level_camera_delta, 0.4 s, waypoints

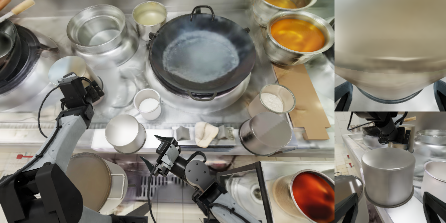R -82 532 112, -83 10 54, 54 0 84, 81. L -386 562 358, -46 56 69, 82 -3 57, 98. Camera 709, -4 91 42, 100 5 0

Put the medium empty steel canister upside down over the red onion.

R500500500500500500499 L493503497498497502500
